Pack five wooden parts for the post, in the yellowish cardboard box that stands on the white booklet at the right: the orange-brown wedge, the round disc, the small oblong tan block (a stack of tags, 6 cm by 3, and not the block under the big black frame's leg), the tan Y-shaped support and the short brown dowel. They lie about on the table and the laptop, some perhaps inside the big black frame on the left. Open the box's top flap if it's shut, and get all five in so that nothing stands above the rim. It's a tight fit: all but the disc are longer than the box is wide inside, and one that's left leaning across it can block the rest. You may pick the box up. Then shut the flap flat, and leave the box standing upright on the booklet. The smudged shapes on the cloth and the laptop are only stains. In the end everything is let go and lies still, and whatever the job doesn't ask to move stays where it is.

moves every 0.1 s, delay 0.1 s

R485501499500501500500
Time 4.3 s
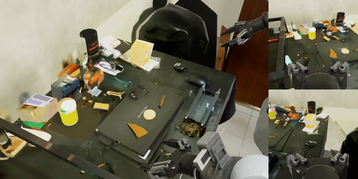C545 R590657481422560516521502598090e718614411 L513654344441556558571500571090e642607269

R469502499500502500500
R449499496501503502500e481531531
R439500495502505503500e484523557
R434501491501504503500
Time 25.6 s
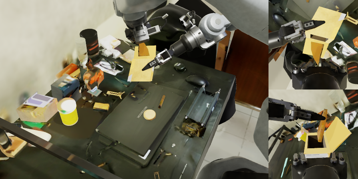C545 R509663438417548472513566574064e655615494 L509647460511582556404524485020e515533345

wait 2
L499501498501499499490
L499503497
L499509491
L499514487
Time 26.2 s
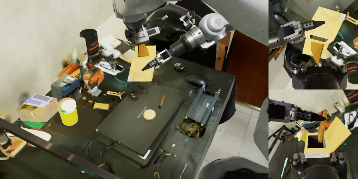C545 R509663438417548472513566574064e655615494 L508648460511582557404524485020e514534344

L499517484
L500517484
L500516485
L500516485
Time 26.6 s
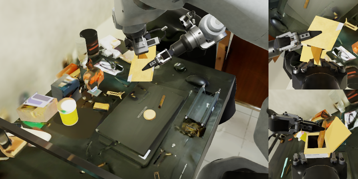C545 R509663438417548472513566574064e655615494 L508653455511582557404524485020e513535342

L500510490
L500504495e497505494
hold
hold
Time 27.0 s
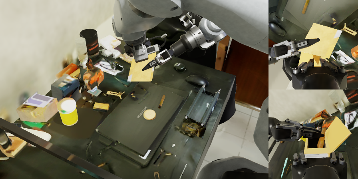C545 R509663438417548472513566574064e655615494 L508657451511582556404524484020e512538340

hold
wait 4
L500500500500499500515
L500500500500499500515
L501500500500500499513
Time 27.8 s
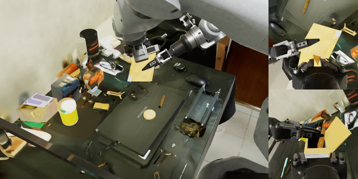C545 R509663438417548472513566574064e655615494 L508657451511582556404524484025e512538339

L500500500500500499505
hold
hold
hold
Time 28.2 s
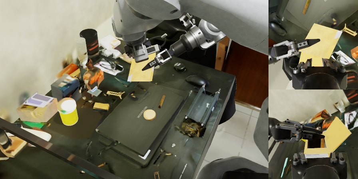C545 R509663438417548472513566574064e655615494 L508657451512582556404525484033e512537338

L498483500
L497466500
L501457491497486491500
L507459479494472482500
L513478470492468479500
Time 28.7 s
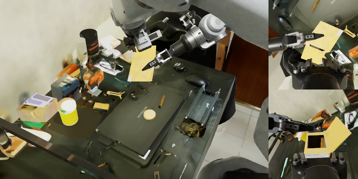C545 R509663438417548472513566574064e655615494 L508646448512583555412534468033e514532333

L516493468492468479500
L517510468491468479500
L513516470491467480500
L512521472491466480500
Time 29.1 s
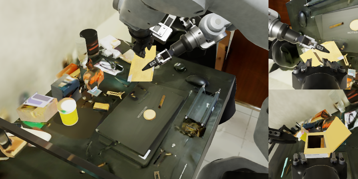C545 R509663438417548472513566574064e655615494 L513643437512585552446549432033e516529323

L510521474491465480500
L511523475490465480500
L511524475490465481500
L511524475490465481500
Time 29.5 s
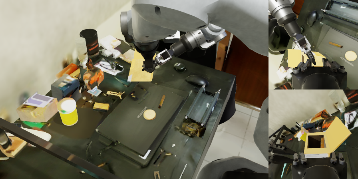C545 R509663438417548472513566574064e655615494 L518652426512588546511545412034e515532318

L512524475490464482500
L512525475491464483500e494524483
L514525476491464483500e494528481
L514530475491464483500
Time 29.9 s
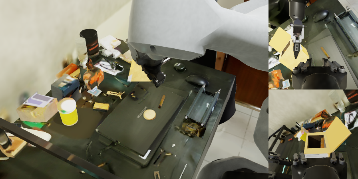C545 R509663438417548472513566574064e655615494 L521661417511590541559527424034e513538314

L514532477492465484500
L511532487493474489500
L508529498495483493500e494514516
L504516503498493497500e496503516
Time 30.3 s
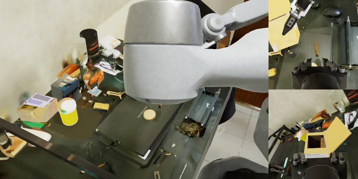C545 R509663438417548472513566574064e655615494 L526675409512592537593502463034e511550309

L500507499
hold
hold
hold
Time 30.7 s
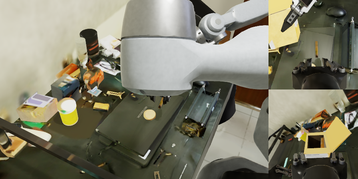C545 R509663438417548472513566574064e655615494 L526677410512592536594501467034e510551313

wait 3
L502509505
L504518510
L505521511
L504518509e497503523
L502512506e498497520
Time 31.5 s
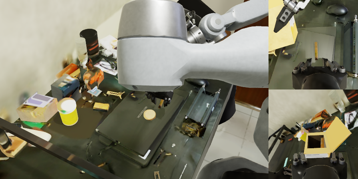C545 R509663438417548472513566574064e655615494 L528684413513592536594500466034e508554318

L499508502
L497504502
L499503502
L500502501e500496506
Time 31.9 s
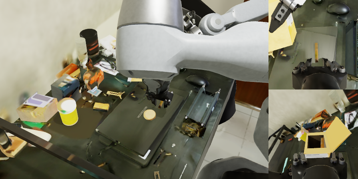C545 R509663438417548472513566574064e655615494 L528687414512593536594501466034e508554323

Le500495506
L499501498
L499501498
L499501498
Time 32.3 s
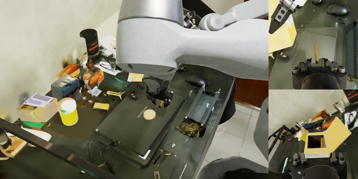C545 R509663438417548472513566574064e655615494 L529687415513592536594501466034e508553325

L499501498
L499501498
L499501498
L500501498
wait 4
L500501499500500500466
L500501499500500500466
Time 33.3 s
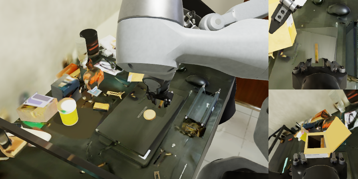C545 R509663438417548472513566574064e655615494 L529687415512592536594501466034e508553325

L498501500500499500476
L498499502500500500492
L498499502500500500492
L498499502501500500492
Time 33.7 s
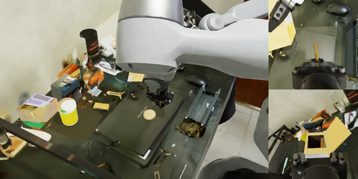C545 R509663438417548472513566574064e655615494 L529687414513593536594500466009e508553325

L499499501
L499499501
L499484501
L498468500
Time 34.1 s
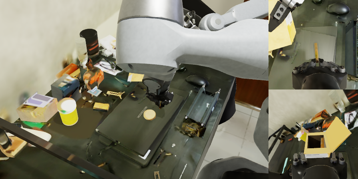C545 R509663438417548472513566574064e655615494 L529687413513593535594500466009e508552324

L497453509505514507492
L496447515509527514492e512456495
L497450517510532517492
L497455517509533517492
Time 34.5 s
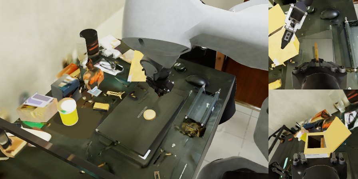C545 R509663438417548472513566574064e655615494 L527671416510592539582515445009e511540321

L498458517508534518492
L496460517508534519492
L498462516507534519492
L498464516506534519492e513478497
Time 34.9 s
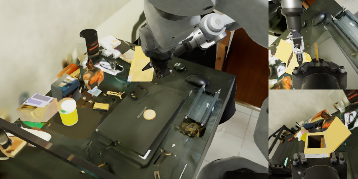C545 R509663438417548472513566574064e655615494 L525655422506589545539540417009e517526321

L498464516505534519492e512481497
L498464517505533518492
L496464518504534519492
L496464518504534519492
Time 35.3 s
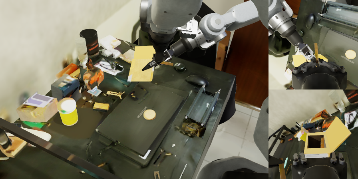C545 R509663438417548472513566574064e655615494 L524644426505588548490548413009e521519321

L495465521503534518492
L494466523502534518492
L491476531502533518492e499500515
L490486536502533517492e493507523
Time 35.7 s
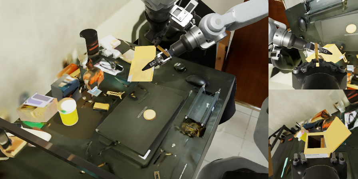C545 R509663438417548472513566574064e655615494 L521631434506588547432538437009e525513325

L492503538502534515492
L491514537502534514492
L492525536501532513492
L491529537501531513492e494521548
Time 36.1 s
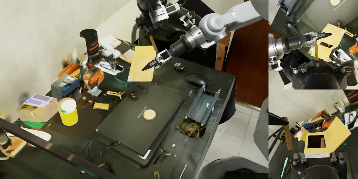C545 R509663438417548472513566574064e655615494 L516633448509588546404520480009e521518337

L496529526501520508492e496518537
L497528513500509504492
L500517504500503501492
L502505502
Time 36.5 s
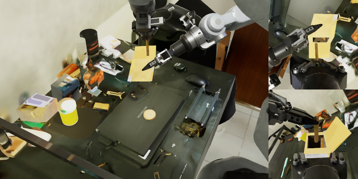C545 R509663438417548472513566574064e655615494 L514644457511589544401510505009e519525349

L500498502
L500498501
L500498501
L501498501
L501498501
L500498501
L500497502
L500497502
L500498501
L501498501
L501498501
L501498501500501501492
L501498500500502502492
L502504494
L502511489
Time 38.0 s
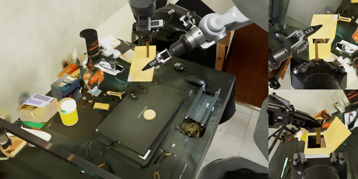C545 R509663438417548472513566574064e655615494 L515646456511589544401508507009e519526349

L501515485e491511486
L501517485e490514485
L503515486
L504514487
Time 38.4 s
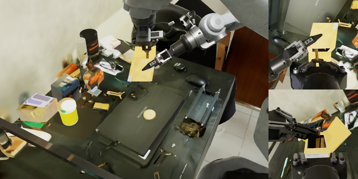C545 R509663438417548472513566574064e655615494 L515651451510589543401508507009e517529346

L502509492
L501503497
hold
L500498501
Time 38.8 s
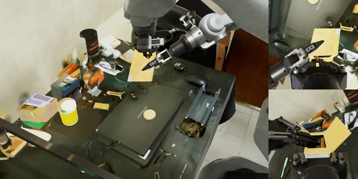C545 R509663438417548472513566574064e655615494 L516655448511589544401508507009e515531344

L500498501
L500498501
L500498501
L500498501
L500498501
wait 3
L500500501500500500514
L500500501500500500512
L500500500500500500510
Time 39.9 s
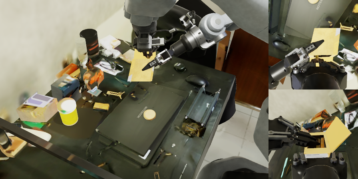C545 R509663438417548472513566574064e655615494 L516655448511589544401508507013e515531344

hold
hold
hold
hold
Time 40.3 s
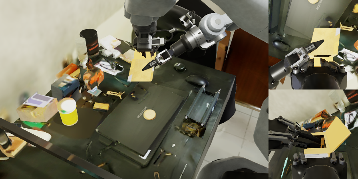C545 R509663438417548472513566574064e655615494 L516655448511589544401508507019e515531344

L497484500
L495468499
L488467495499484496500
L483478488497469490500
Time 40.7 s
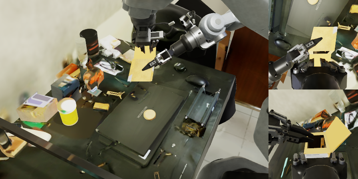C545 R509663438417548472513566574064e655615494 L515649447511590543401508507019e516528342

L484491483496465488500
L483494484497464488500e505490490
L486499484497464488500e505490493
L482501483497463489500
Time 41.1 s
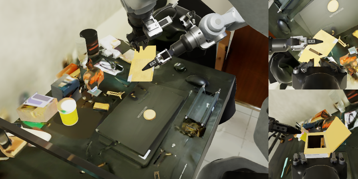C545 R509663438417548472513566574064e655615494 L507643441503590543416525452019e517524334

L486504485498464488500
L486505485499464489500
L487508486499463489500
L488509487499463489500
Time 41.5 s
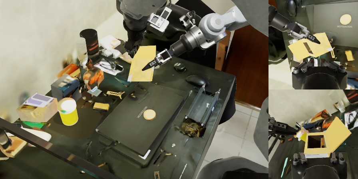C545 R509663438417548472513566574064e655615494 L501645435496591540459535416019e518524331

L490511489500463489500
L492512490501463489500
L493514490501463489500e490519491
L493515491501463489500e490522492
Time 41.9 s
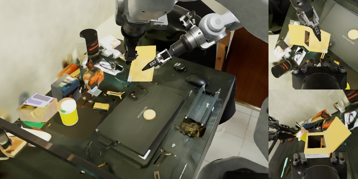C545 R509663438417548472513566574064e655615494 L496649430488592536515538409019e516527329

L495515492502462489500
L494514493503462490500
L494515493503463490500
L494516493503462490500
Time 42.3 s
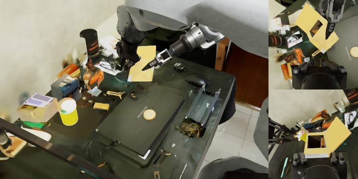C545 R509663438417548472513566574064e655615494 L493653427483593532561535429019e512535327

L493516494503462491500e499502513
L495516494503462492500e507480529
L488514491501461494500
L486516488501459494500
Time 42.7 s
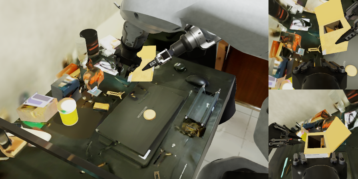C545 R509663438417548472513566574064e655615494 L492660425481595526595525481019e511538331

L487517489502459495500e500504517
L492519490502461495500e499506517
L492519491502462495500
L491519491503462496500
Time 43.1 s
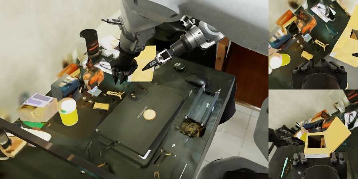C545 R509663438417548472513566574064e655615494 L487667421476596516590516540019e511539338

L491520492503462497500e497515513
L492521493503462497500e495522509
L491523493503461498500
L493526493504461498500
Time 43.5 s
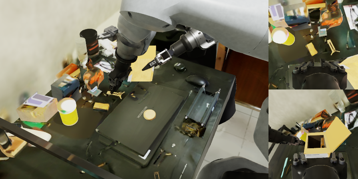C545 R509663438417548472513566574064e655615494 L483674417473596507554509584019e510547341

L495524496502471500500e491553490
L500524499502480499500e495547493
L502514503502491499500
L500505501
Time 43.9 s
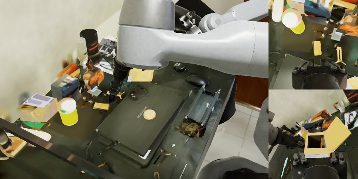C545 R509663438417548472513566574064e655615494 L481683416472596500520506598019e507563339

hold
hold
hold
hold
L497506501500498499529
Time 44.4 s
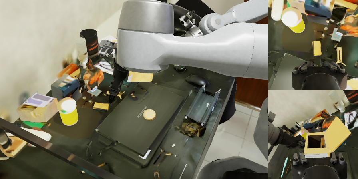C545 R509663438417548472513566574064e655615494 L481683416472596500519506598019e507565339

L493511503500496499528
L492514505500496500520e501526502
L492514506500497500505e501531501
L496518503500497499500
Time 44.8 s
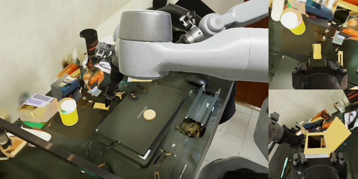C545 R509663438417548472513566574064e655615494 L477686417472596499516506599047e507569340

L494518501
L498513502e502520500
L499509500e502519496
L501505500
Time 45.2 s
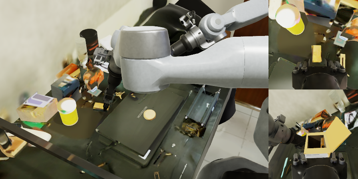C545 R509663438417548472513566574064e655615494 L475693418472596498514506599047e508577341

hold
hold
hold
hold
L500501500500500500460
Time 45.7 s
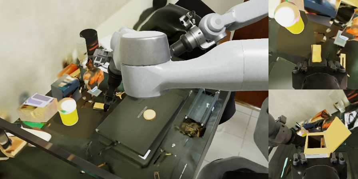C545 R509663438417548472513566574064e655615494 L475693418473596498513506599047e508580340

L500501500500500500460
L501500500500500500463
L501500500500500500469
L501500500500500500469
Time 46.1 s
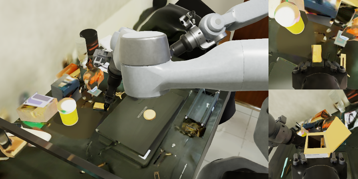C545 R509663438417548472513566574064e655615494 L475693418473596498513506599031e508579340

L501500500500500500469
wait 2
L501484501
L502468501500502500490
L502457507502519502490
L505457510502535503490e496474470
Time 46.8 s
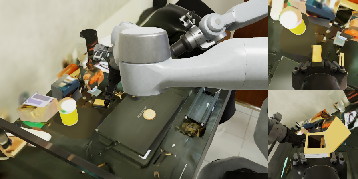C545 R509663438417548472513566574064e655615494 L476686418472596499519506598031e508575337

L509463508501540505490e498473471
L511466511501540507490
L511469509500541509490
L510471508499540510490
